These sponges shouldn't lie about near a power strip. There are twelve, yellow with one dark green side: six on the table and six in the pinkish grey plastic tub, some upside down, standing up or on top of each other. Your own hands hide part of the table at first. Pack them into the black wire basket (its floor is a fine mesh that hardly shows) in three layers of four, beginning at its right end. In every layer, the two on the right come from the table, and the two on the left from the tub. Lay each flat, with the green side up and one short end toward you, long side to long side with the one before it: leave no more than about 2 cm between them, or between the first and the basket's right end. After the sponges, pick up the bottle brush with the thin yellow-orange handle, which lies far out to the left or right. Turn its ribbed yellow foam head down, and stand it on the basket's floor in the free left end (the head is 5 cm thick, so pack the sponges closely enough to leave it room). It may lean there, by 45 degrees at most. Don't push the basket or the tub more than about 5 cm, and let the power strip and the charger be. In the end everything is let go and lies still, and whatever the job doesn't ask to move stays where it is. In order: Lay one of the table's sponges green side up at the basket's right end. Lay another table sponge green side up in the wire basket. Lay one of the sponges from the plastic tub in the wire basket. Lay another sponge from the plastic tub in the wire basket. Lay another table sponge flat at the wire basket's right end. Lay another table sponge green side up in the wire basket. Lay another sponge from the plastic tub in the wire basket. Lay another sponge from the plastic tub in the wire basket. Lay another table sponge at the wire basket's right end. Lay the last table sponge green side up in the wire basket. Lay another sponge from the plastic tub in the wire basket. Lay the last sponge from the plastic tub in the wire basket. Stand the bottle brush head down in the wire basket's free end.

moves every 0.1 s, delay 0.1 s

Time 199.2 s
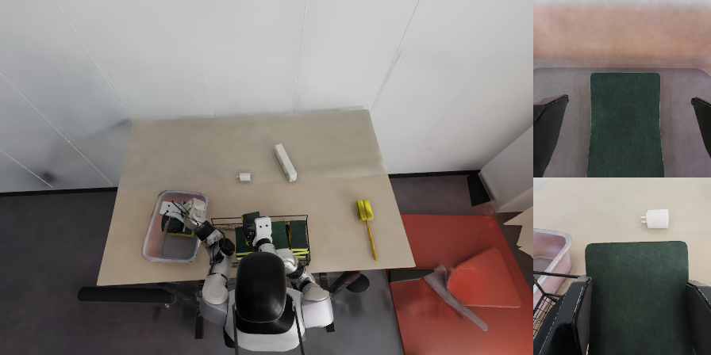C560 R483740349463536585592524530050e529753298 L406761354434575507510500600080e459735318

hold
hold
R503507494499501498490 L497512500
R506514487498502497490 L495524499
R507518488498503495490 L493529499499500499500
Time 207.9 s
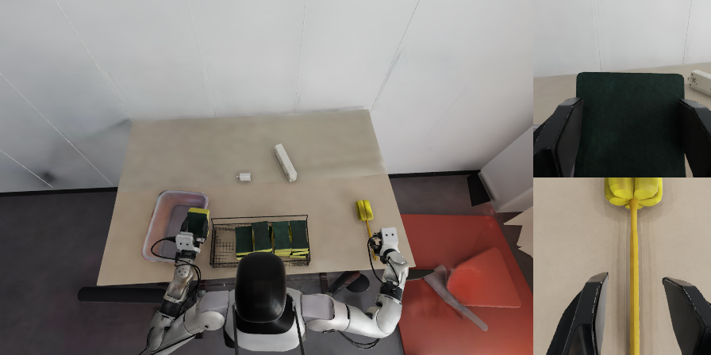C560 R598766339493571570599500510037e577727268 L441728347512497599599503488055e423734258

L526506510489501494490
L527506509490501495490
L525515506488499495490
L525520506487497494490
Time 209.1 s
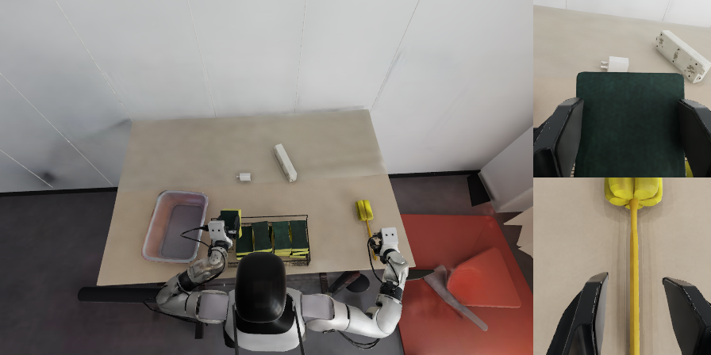C560 R598766339493571570599500510037e577727268 L465739352512524596598484492055e423739284

L503501498
L502500499500497500490
L501498499500497500490
L501498499
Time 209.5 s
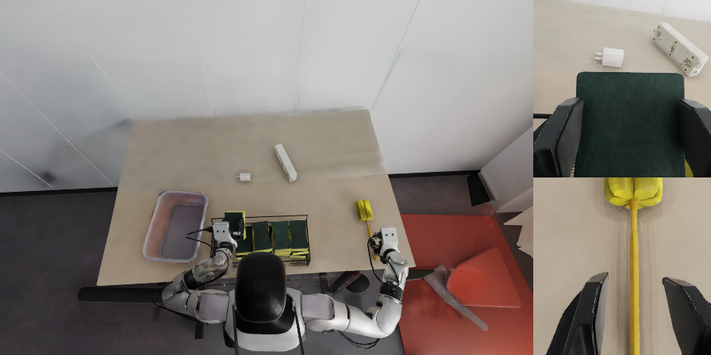C560 R598766339493571570599500510037e577727268 L468741351511526596598483493056e426741286

L500500499499498499490
L497498500
L496496501
L495496501502497500490
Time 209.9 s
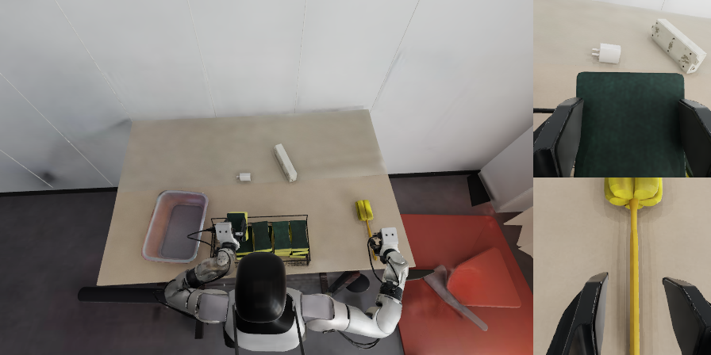C560 R598766339493571570599500510037e577727268 L470741350511528595598483493056e427742288

L495496501502497500490
L494495502502497500490
L494494502502498500490
L494495502
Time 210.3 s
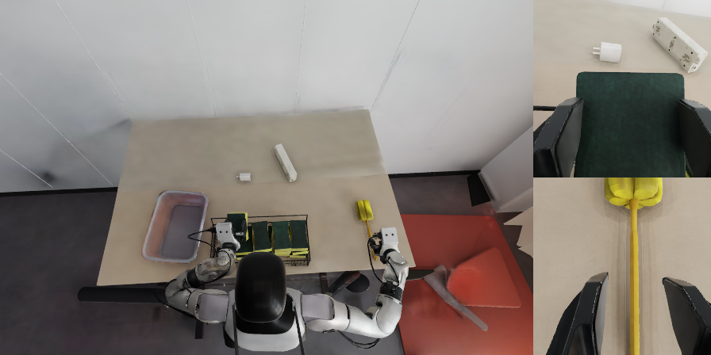C560 R598766339493571570599500510037e577727268 L470741350510527596598483495056e427742288

L497497500
hold
hold
hold
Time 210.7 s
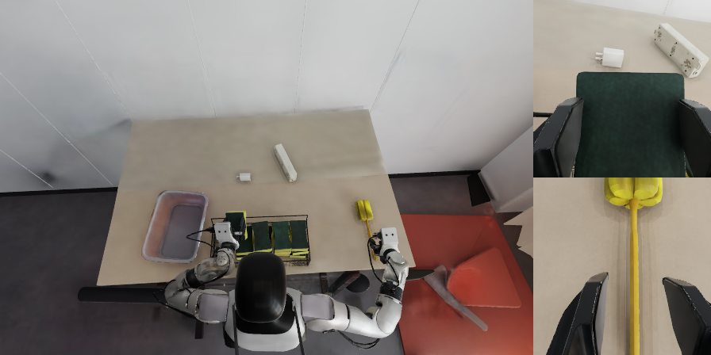C560 R598766339493571570599500510037e577727268 L469740351509526596598483495056e427742288

hold
L500505496497500500490
L501509492495500500490
L504515489491500500490
L507519487487501501490
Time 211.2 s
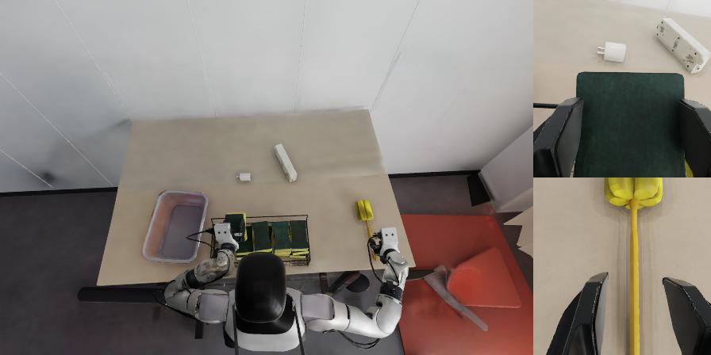C560 R598766339493571570599500510037e577727268 L469742349509530595598483496056e427742288

L509522491484502501490
L510524494482502502490
L508525498482501502490
L507522500483501502490
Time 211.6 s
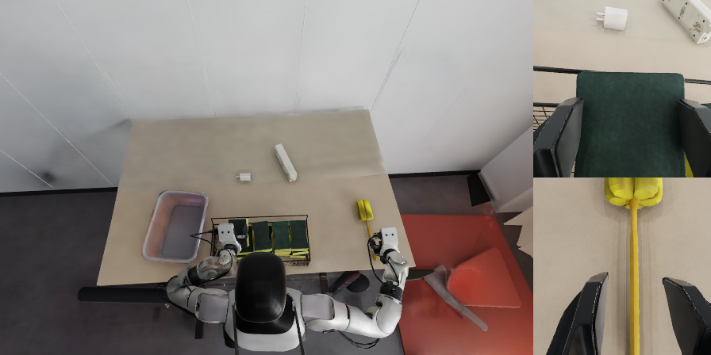C560 R598766339493571570599500510037e577727268 L471749347509547588599484498056e428742292

L505519500486501501490
L505515500489501501490e499491511
L504511500494501500490e498491507
L503508500497500500490
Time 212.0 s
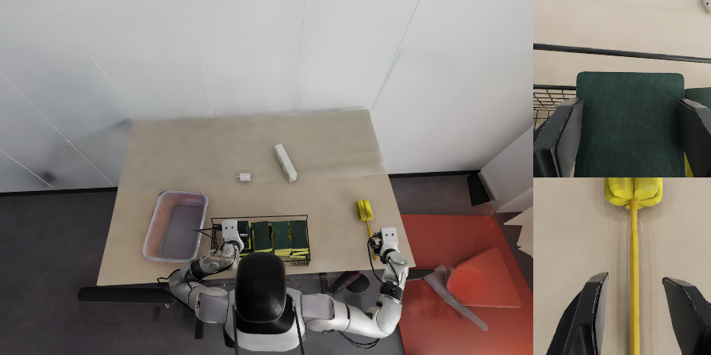C560 R598766339493571570599500510037e577727268 L473753347509558581599486500056e429740296

L506505500
L508503501
R501509503 L509501501e505497510
R502517505 L508501501e503495509
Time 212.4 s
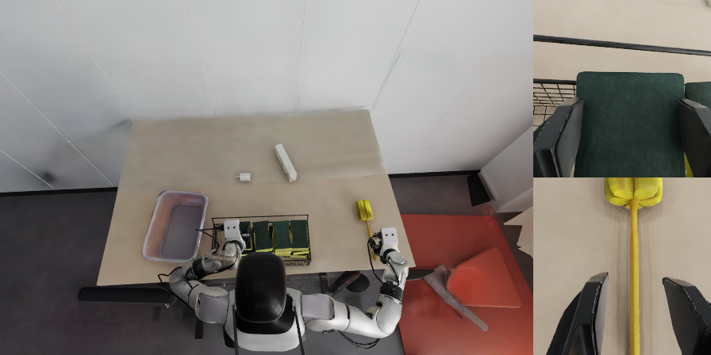C560 R598766339493571570599500510037e577727268 L474754347509559580599485500056e430739298

R502517504 L506502501
R501518502498500501500 L501502501499500500519
R499516504 L497501500499501500519
R499516504 L495501500499501500512
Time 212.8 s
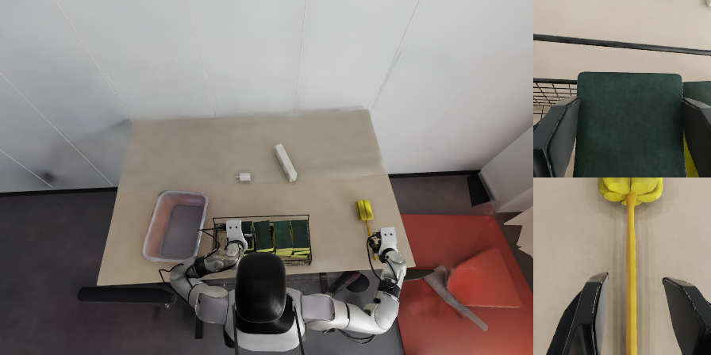C560 R599771342493571570600500510037e576730271 L475755347509560580599486500072e430738299

R499514502 L497500501
R499512502
R498511503 Le497492503
R498509503 Le496490503
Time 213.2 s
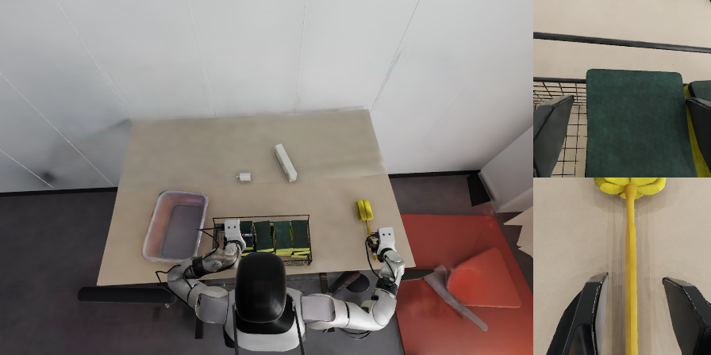C560 R599775343493571570600500510037e576731273 L474755347509560580599486500073e429737298

R498509503
R497509503 L502500499
R497508502
R497505501500500501463
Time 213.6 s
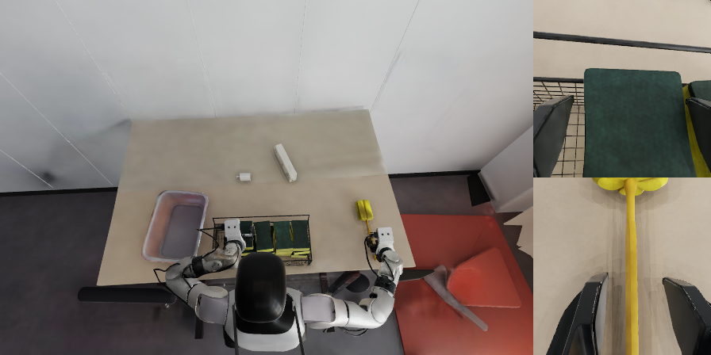C560 R599777343493571570600500510037e575733275 L474755347509560579599485500073e428735299

R497503501500500501463
R497502502500499501479
R497502501500499500495 Le498494502
R497502501500499500495 Le498494502
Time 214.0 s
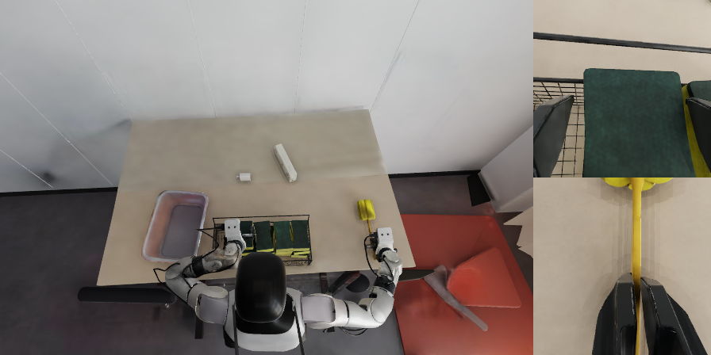C560 R599778343493571570600500510006e575733275 L474754347509560580599486500073e428735299

R498501501500499500495
R498501501
R499501500
hold
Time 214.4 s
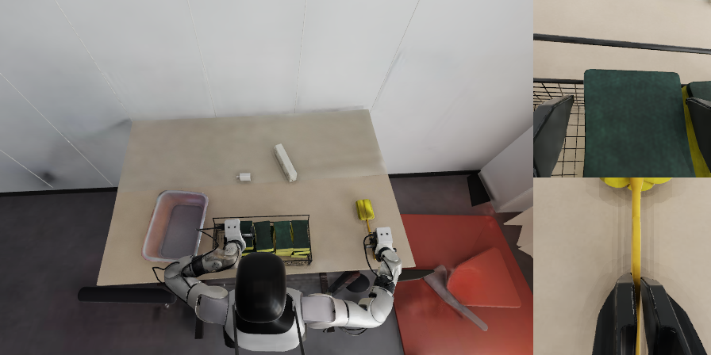C560 R598778344493571570599500510006e575733275 L474754347509560580599486500073e427734300

hold
R500493499501500501495 L499493499502500500505
R500486499502500501495 L498486499505500499505
R497475502506497499495 L496475500509501499505
